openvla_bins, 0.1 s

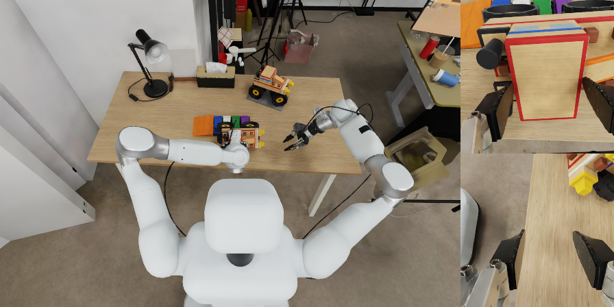R 258 -37 1254, -64 44 63, -2 -84 55, 47. L 23 -48 1268, 0 -17 99, 100 -2 -1, 63. Camera 1177, -1 -55 -84

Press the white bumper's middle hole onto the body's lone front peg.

128 128 128 128 128 128 122 128 136 122 128 128 128 132
